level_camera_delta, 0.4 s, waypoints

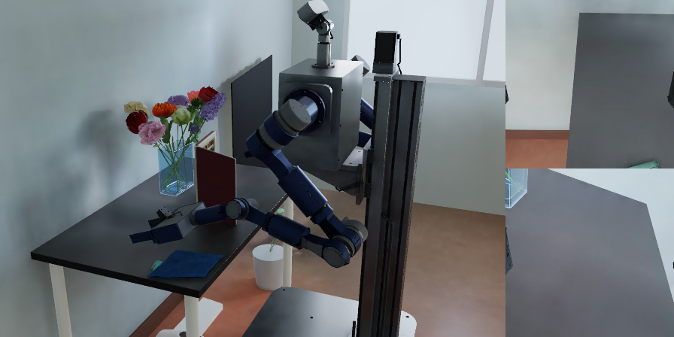R -6 697 2153, -86 36 36, 27 -29 92, 86. L -305 704 1415, -85 38 36, 38 -2 92, 86. Base. Camera 844, 0 34 94, 100 0 0

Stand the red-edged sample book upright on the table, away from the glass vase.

R500500500 B520504501
